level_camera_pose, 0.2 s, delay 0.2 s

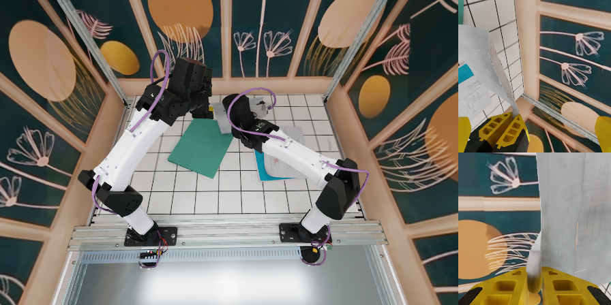R 36 528 526, 1 27 96, 10 96 -27, 8. L -65 465 495, 29 57 77, 0 -81 59, 93. Camera 845, 0 87 50, 100 0 0
R509632382501527596510596473008 L484616374529557577500419559093

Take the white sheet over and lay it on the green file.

R508624381499521598503598479000 L485616373529557577500420560093
